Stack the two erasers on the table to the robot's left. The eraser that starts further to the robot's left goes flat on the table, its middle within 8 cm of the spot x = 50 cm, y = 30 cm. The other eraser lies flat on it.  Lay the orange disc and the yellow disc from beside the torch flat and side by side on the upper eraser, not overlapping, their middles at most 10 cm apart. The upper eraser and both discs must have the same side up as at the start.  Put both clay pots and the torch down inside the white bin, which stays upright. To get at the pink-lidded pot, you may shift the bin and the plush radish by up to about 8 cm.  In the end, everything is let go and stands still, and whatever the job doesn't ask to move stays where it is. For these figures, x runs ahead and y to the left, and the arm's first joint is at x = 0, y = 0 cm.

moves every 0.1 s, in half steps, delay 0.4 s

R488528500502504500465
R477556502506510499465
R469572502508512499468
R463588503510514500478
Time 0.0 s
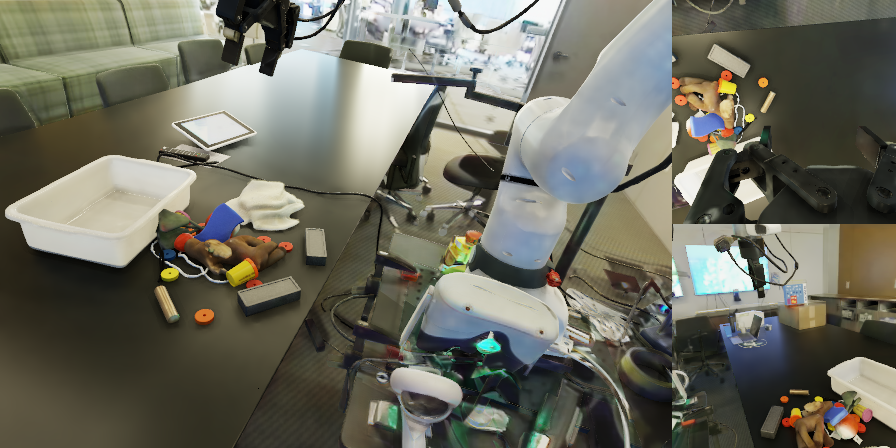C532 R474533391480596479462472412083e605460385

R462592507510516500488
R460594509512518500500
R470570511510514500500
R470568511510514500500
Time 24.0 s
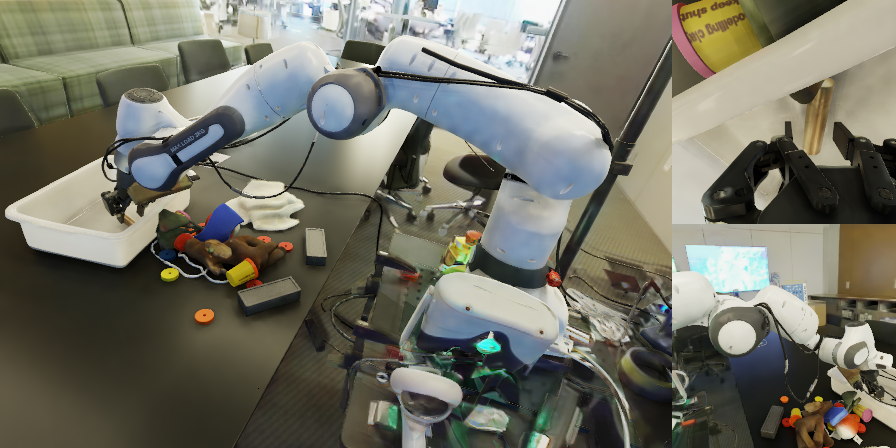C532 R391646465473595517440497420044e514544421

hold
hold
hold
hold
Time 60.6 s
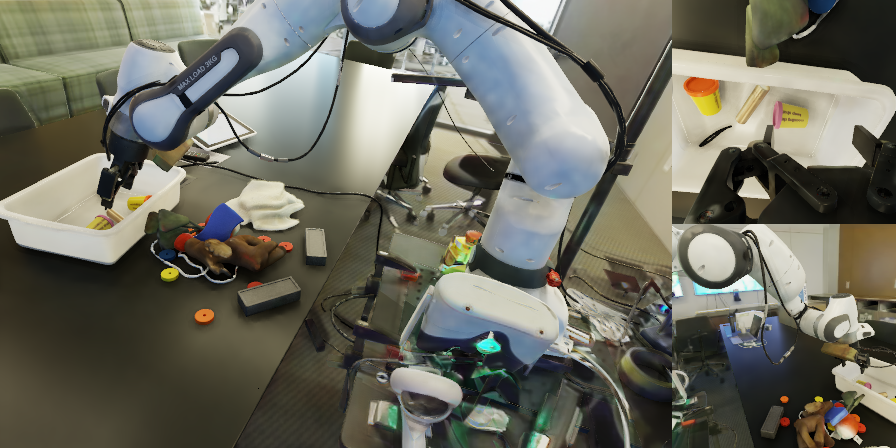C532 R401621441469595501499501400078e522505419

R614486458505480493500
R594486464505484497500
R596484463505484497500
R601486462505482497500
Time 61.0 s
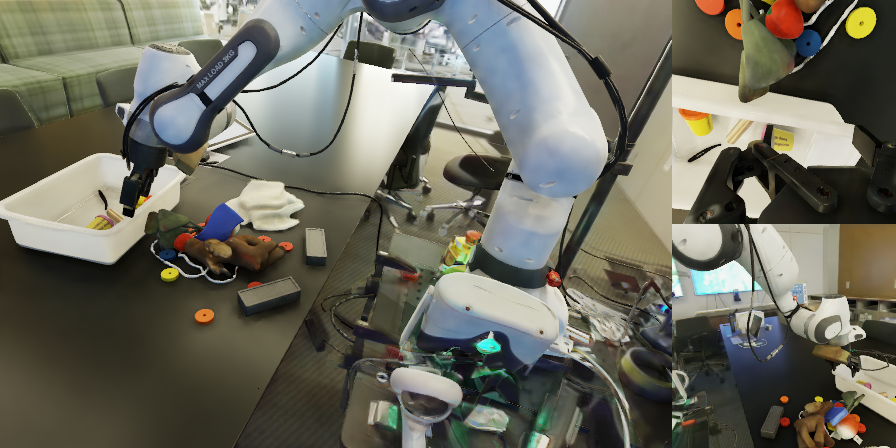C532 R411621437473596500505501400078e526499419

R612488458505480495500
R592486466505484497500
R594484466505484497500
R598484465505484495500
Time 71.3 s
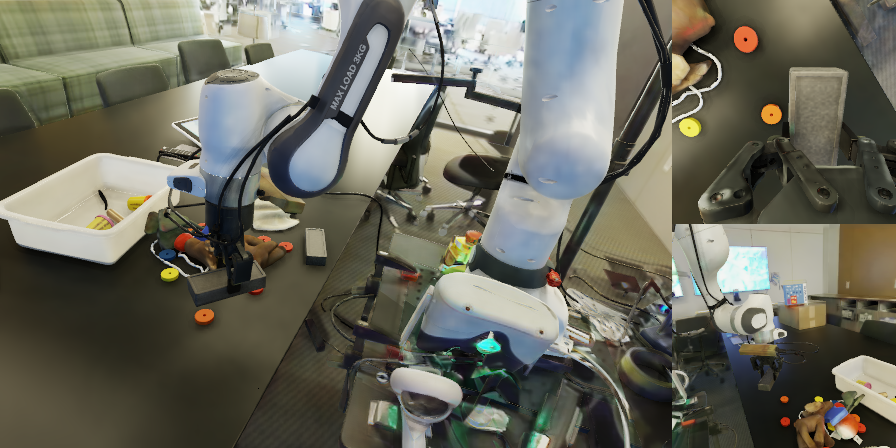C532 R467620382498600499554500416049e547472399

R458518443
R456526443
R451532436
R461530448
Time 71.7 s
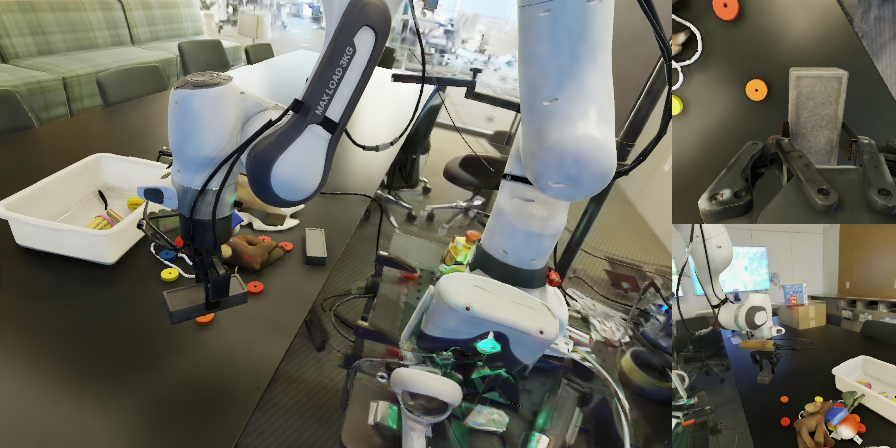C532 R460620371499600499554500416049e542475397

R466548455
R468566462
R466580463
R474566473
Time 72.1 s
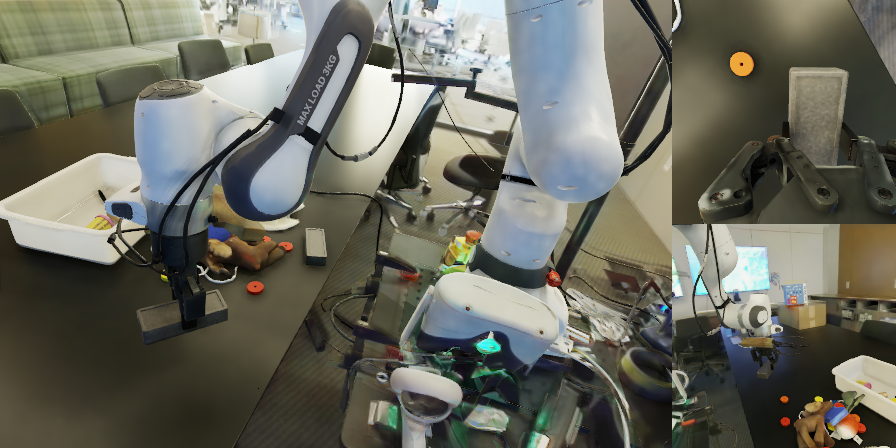C532 R455622362499600498554499416049e537479395

R481570482
R485568493
R488566500
R490560500
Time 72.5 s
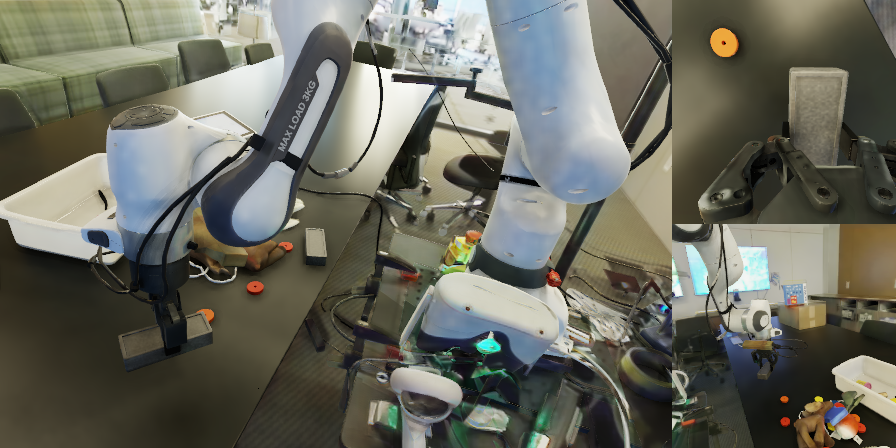C532 R451630356500600499554499416049e530485392

R492552499
R492544499
R492536499
R492532499
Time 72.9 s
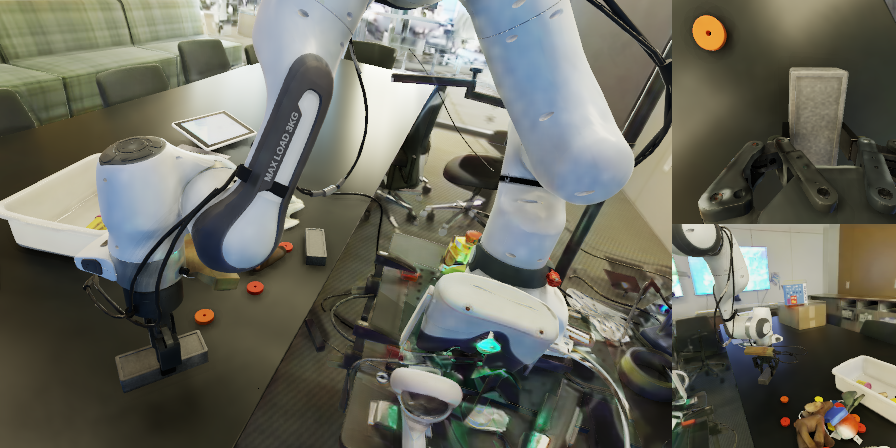C532 R451639356502600499554499416049e524492391

R492528499
R494528499
R494528499
R496524499
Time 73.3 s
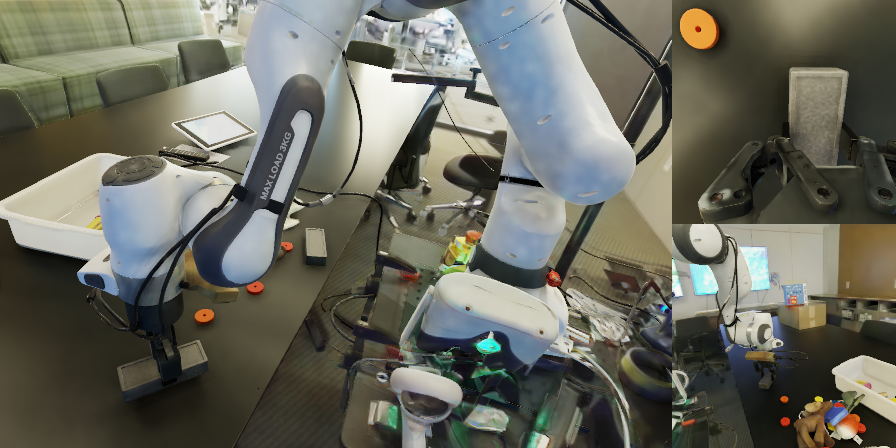C532 R450644355502600499554499416049e522495390

R496520499
R496514499
R496510499
R496508499
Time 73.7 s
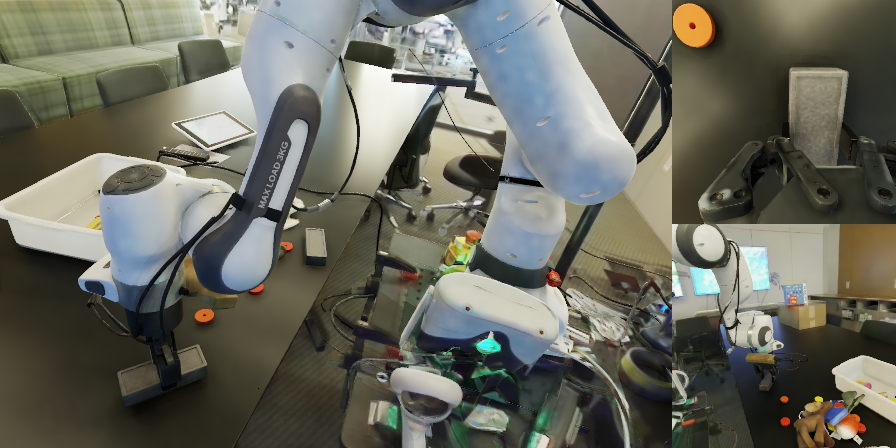C532 R450646355502600499554499416049e521496390

R496508501
R496508499
R498506500500500502528
R498504500500500500528
R500502500500500500528
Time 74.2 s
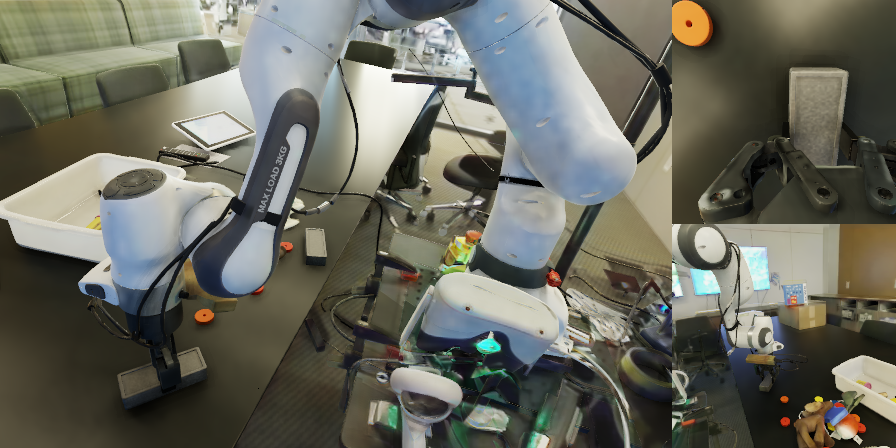C532 R450647355501600499554499416049e520497390

R500500502500500500520
R500498502500500500511
hold
hold
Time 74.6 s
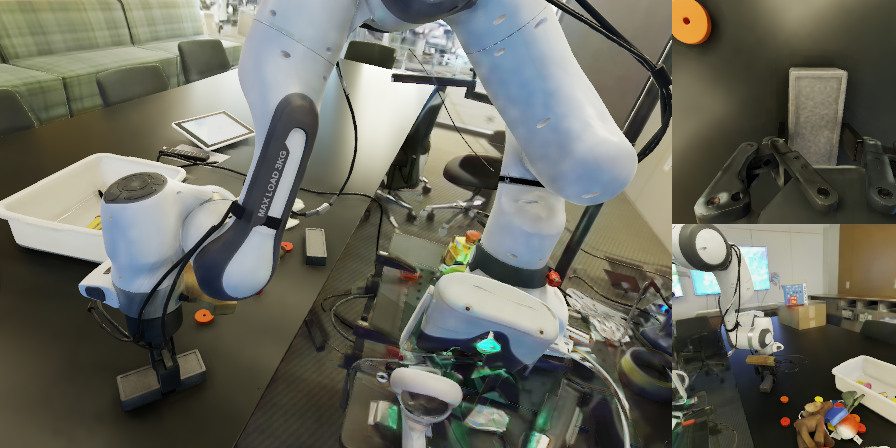C532 R450648355501600499554499416065e520498389

hold
hold
hold
hold
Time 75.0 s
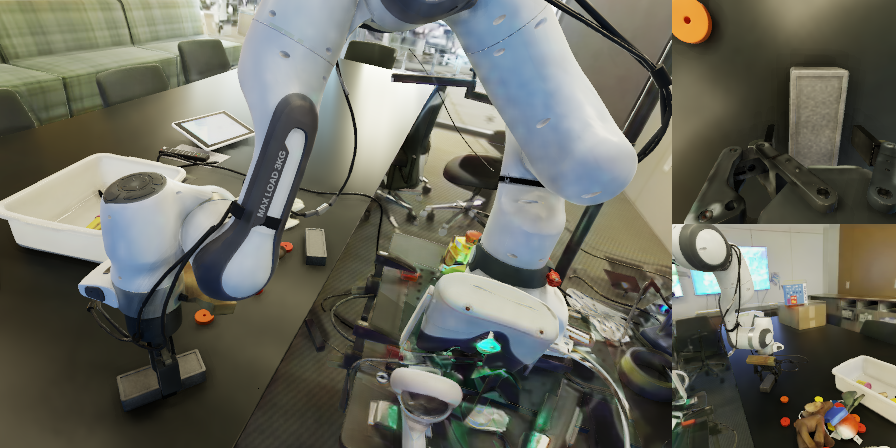C532 R449648355500600499553499415076e521496390

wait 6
R502458500
R502418500
R513380519500490500500
R534354539501478496500
R557376563501472494500
R573406581501472494500
R581438588501472494500
R572466564499478494500
R568478561499478494500
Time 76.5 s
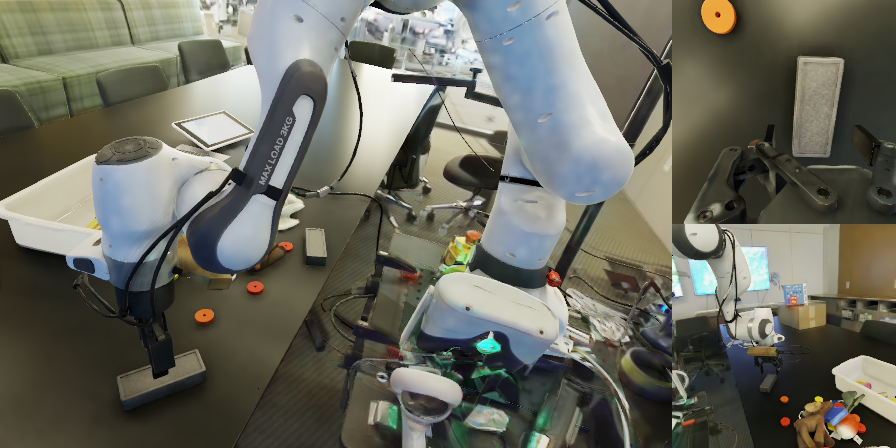C532 R447632358498600499559501419076e527489393

R566484561497478495500
R567486567496474497500
R553486553496480499500
R553484556496480501500
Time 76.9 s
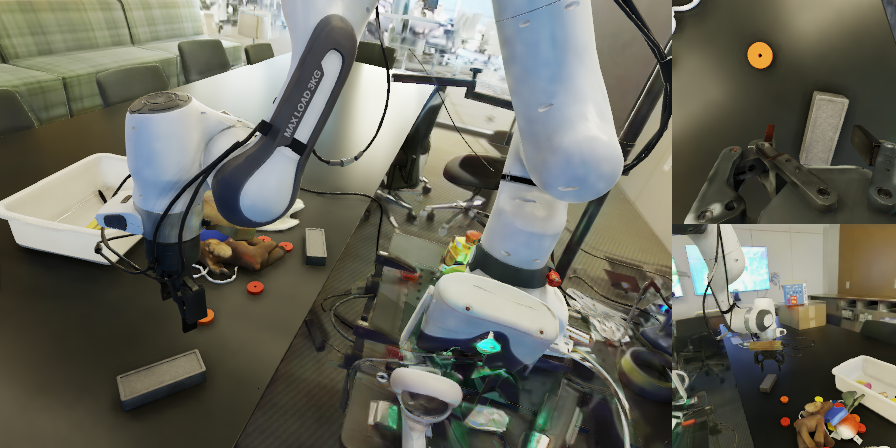C532 R455626371500600501567501426076e535480398

R554484559496478501500
R559486568496474501500
R549486554496480501500
R548486558498480502500
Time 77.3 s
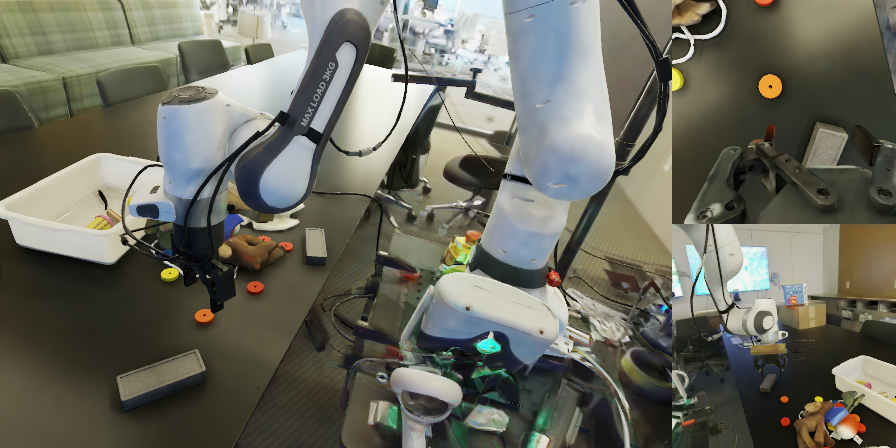C532 R461626381501600501574500433076e539477402

R550486558498478502500
R555486567498474502500
R545486553498478502500
R546486557498478502500
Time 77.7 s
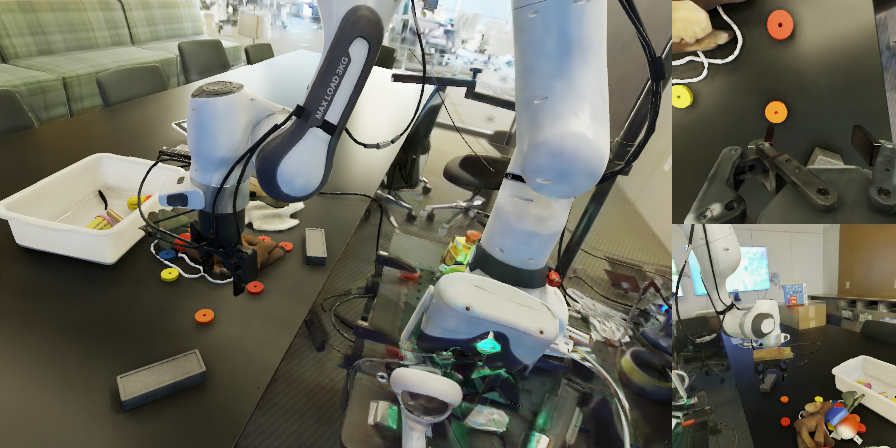C532 R468626392501600501581499441076e544475405

R548486560498478502500
R553486567498474502500
R543486553498480502500
R545488555498480502500
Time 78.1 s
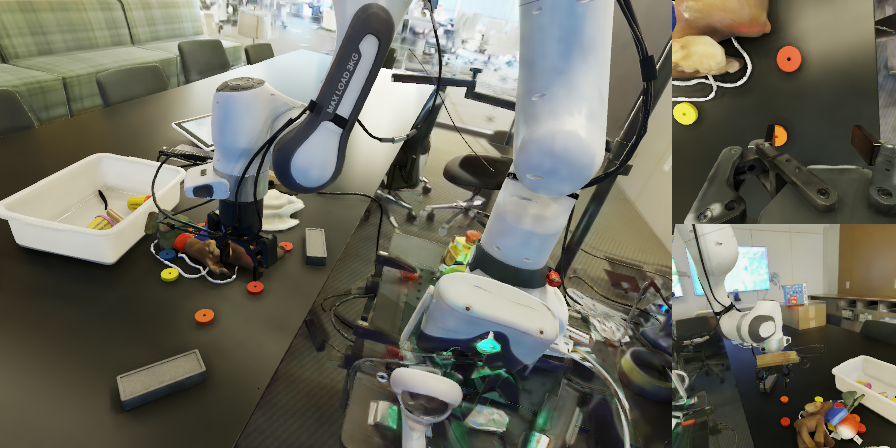C532 R474625402502600501586499449076e548473408

R546488557497478504500
R551488566497474504500
R541488552497480504500
R542488557498480502500
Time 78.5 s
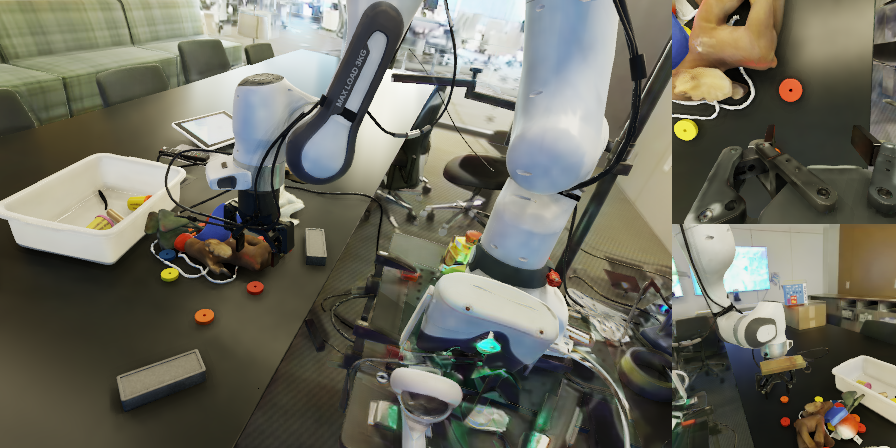C532 R480625412502600501591498458076e552471411

R544488559498478502500
R547488568497474504500
R539488552497480504500
R540488556497480504500
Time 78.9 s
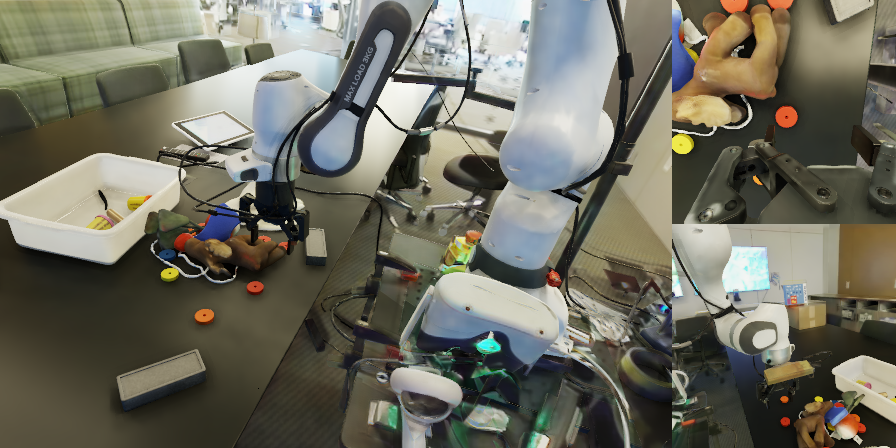C532 R486625423502600500595498468076e556470414

R542488559499478504500
R547488568499474504500
R537490552499480504500
R538492556500480502500
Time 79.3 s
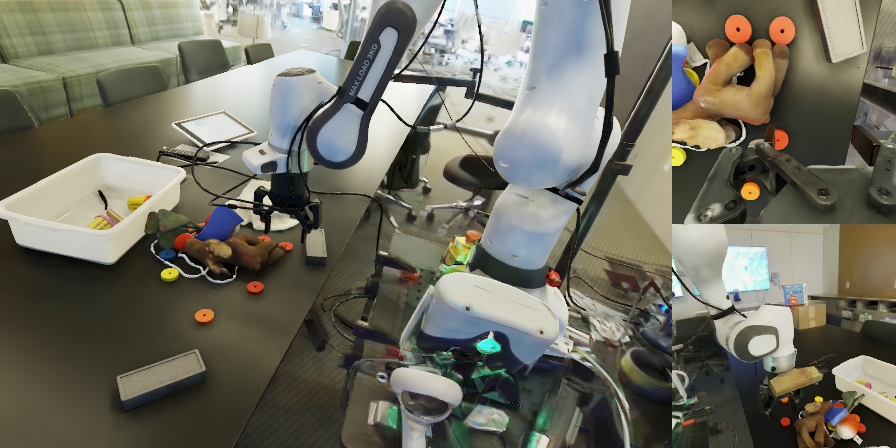C532 R492625432502600500597498476076e559470416

R540496558500478502500
R543496567500474502500
R537496556500480502500
R533502551500482502500
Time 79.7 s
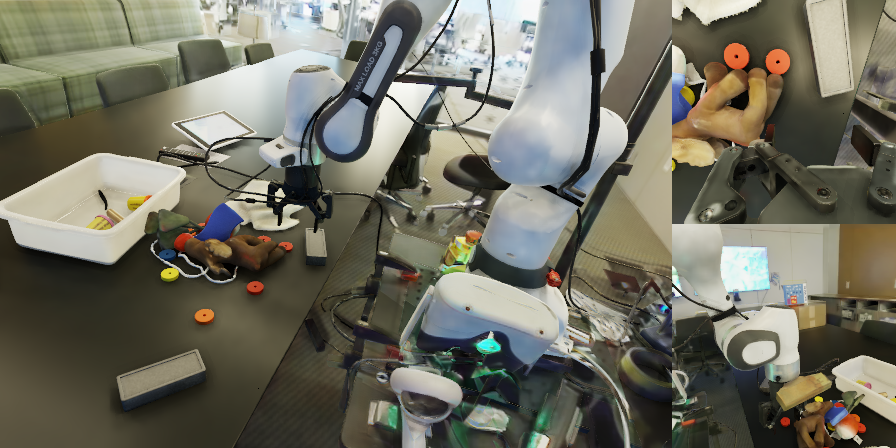C532 R498625443502600500599498487076e563469419

R527508544499482504500
R521512539499482504500
R518514536499484504500
R513516529497486504500
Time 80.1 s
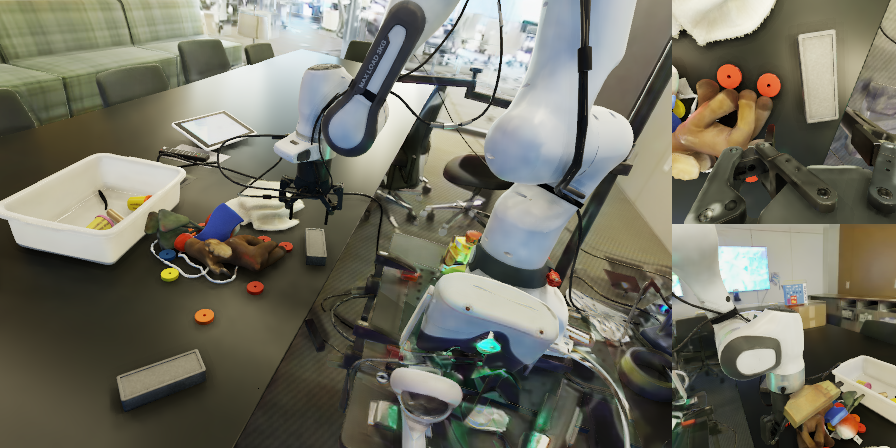C532 R503625451502600500600498494076e565469421

R508520522497488504500
R501522516498488502500
R497524514500490502500
R495524513499490504500
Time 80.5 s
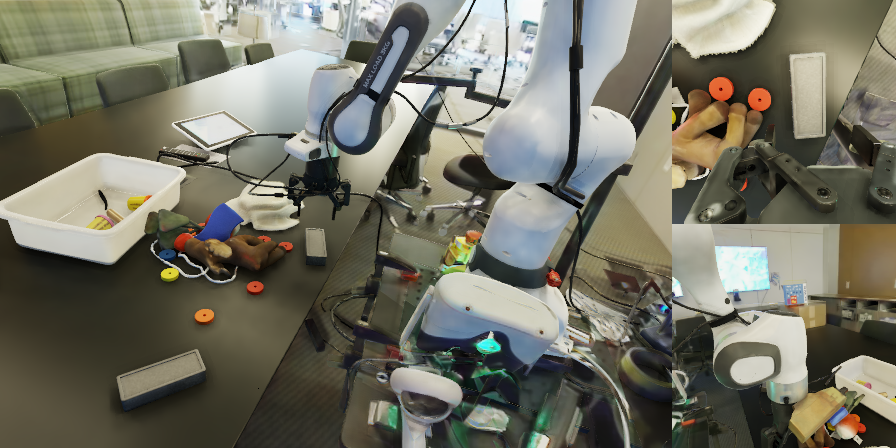C532 R508626457502600500600498501076e566470423

R495526513497490504500
R494522511497492504500
R490516508498492502500
R491512506500494502500
